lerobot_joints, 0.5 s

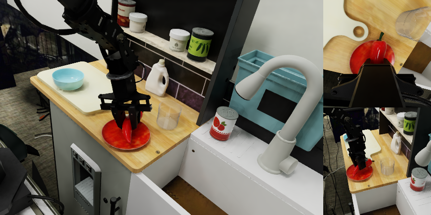R joints -3 3 40 -20 39 -16, 263 -51 32, 11 -25 -96, 45 -85 27, 21. Camera -10 -318 331, 68 48 -56, 66 -74 16
{"j1.pos": -2.9, "j2.pos": 3.3, "j3.pos": 40.4, "j4.pos": -20.2, "j5.pos": 38.7, "j6.pos": -15.6, "grip.pos": 38}

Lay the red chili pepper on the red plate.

{"j1.pos": -2.9, "j2.pos": 3.9, "j3.pos": 40.8, "j4.pos": -20.5, "j5.pos": 38.5, "j6.pos": -15.0, "grip.pos": 0}
